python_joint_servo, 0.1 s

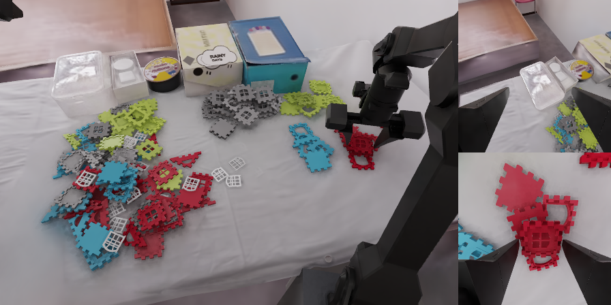R joints -8 113 80 -54 5 -3, 364 -404 30, 3 -8 -100, -10 -99 8, 57. L joints 1 70 73 -44 0 1, 353 345 278, 76 2 -65, 1 -100 -1, 86. Camera -97 -156 501, 63 9 -77, 15 -99 1
right.servo_j([-0.142, 1.965, 1.389, -0.946, 0.080, -0.046])
right.gripper.move(0.057)
left.servo_j([0.021, 1.223, 1.276, -0.763, -0.002, 0.017])
left.gripper.move(0.086)

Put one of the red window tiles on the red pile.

right.servo_j([-0.142, 1.957, 1.400, -0.964, 0.080, -0.046])
right.gripper.move(0.059)
